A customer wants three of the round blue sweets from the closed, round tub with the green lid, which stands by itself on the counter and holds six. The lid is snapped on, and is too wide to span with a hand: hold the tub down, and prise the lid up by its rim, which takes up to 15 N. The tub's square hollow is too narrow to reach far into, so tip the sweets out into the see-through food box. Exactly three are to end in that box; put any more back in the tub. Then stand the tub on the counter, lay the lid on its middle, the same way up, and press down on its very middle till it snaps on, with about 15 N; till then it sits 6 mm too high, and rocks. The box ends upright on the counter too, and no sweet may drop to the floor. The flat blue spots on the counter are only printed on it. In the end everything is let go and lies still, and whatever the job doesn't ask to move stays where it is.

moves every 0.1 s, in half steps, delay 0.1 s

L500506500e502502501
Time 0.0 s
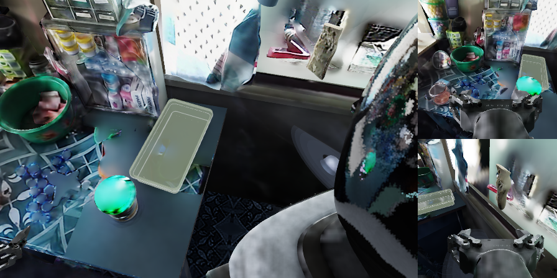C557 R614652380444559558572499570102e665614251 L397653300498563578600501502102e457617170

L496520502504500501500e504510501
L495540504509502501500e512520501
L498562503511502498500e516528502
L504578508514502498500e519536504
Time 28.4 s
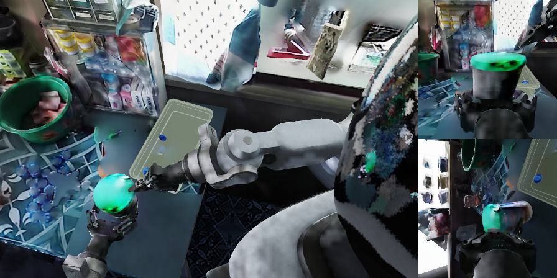C557 R448672328416555495554584504000e598655357 L437704338516527595599500484089e476663192

R449496505502500484500
R475512507502500494500
R492536507
R499538502
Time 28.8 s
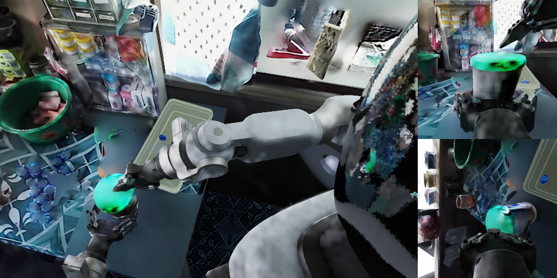C557 R439674328423563496563578505000e583651361 L437704338516527595599500484089e476663192

R507534500e509498501
R509530504e512496504
R514534508
R518544506499502494500
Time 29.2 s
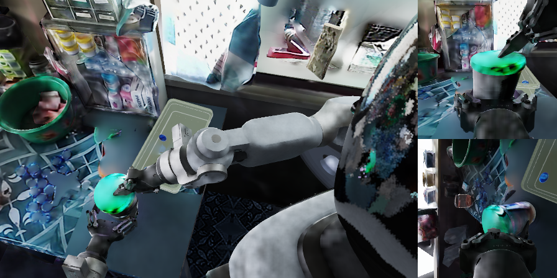C557 R439677327421562495561579506000e584652360 L437704338516527595599500484089e476663192

R521552505499502492500
R521550505500500490500
R521548505500500490500
R509510504499502492500
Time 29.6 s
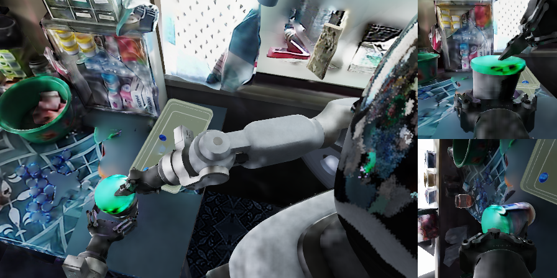C557 R439679327421561495560580506000e585652360 L437704338516527595599500484089e476663192

R499480504498502489500
R509442504499500492500
R515404506
R512430507
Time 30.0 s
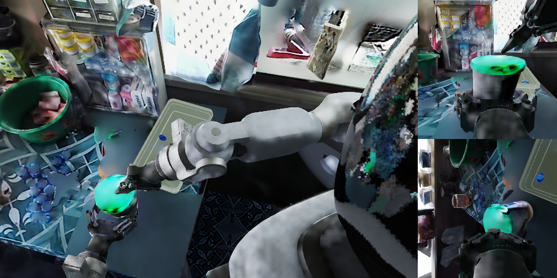C557 R441673327424565495565576504000e582649362 L437704338516527595599500484089e476663192

R504474505
R503502502
hold
hold
L500500500500500500514
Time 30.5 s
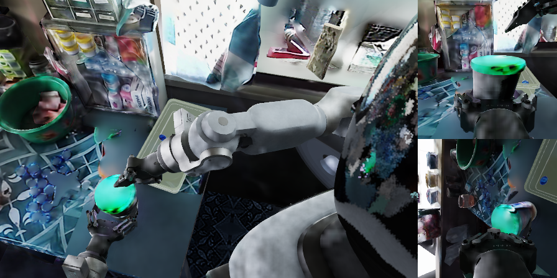C557 R442666328423564495564577505000e583647364 L437704338516527595599500484089e476663192

L500500500500500500514
L500500500500500500512
L500498500500498500505
hold
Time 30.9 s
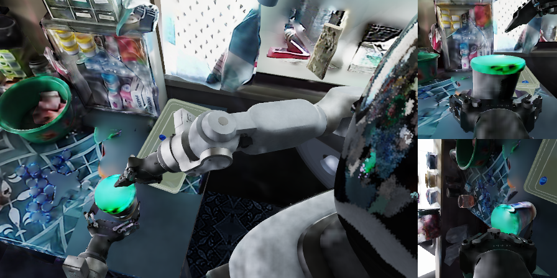C557 R442667328424564495564577505000e583647364 L437705338516527595599500484102e477663192

hold
hold
R513482502500500500540 L494480474
R526466502500500500540 L489462447
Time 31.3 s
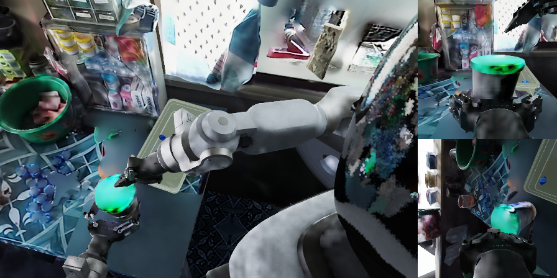C557 R443666328424565495564576505004e583646364 L437704337515527595599500484102e477662191

R528452506502500501540 L487456436
R529454504502500501540 L490454439
R529454504500500503540 L490454439e505446456
R530454502500500503540 L490454439e505444456
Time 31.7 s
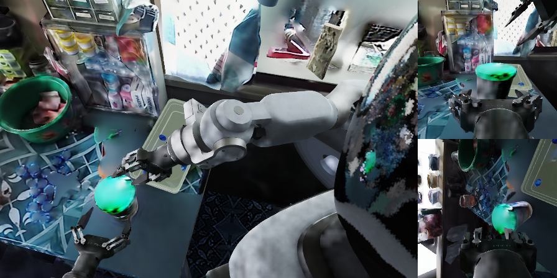C557 R449659328424565495565576505059e587644366 L434695325515527595599500485102e480654183

R518470503502500501536 L496474462
R504486501502500501522e501508496 L500490490
R499498502500500500510e499514492 L503496502
R497498498
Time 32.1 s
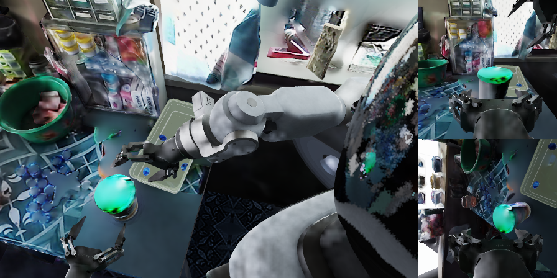C557 R452654329424565496565576505101e589643366 L433691318515527595599500485102e481648178

R497496500
R498498499
hold
hold
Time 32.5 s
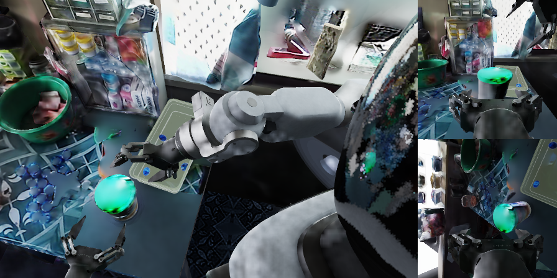C557 R452654329424565495565576505102e589644366 L433691318515527595599500484102e481648178

hold
hold
hold
hold
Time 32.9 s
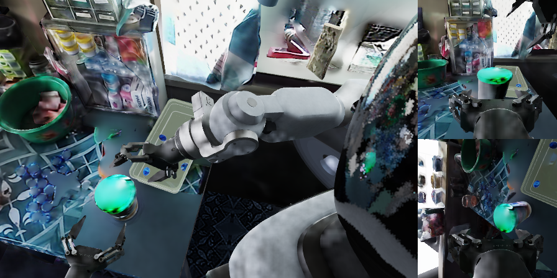C557 R452654329424565495564576505102e589644366 L434691319515527595599500484102e481648178

hold
hold
hold
hold
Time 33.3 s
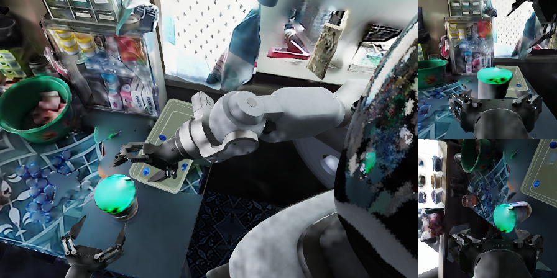C557 R452654329424565495564576505102e589644366 L434691319515527595599500484102e480648178

done
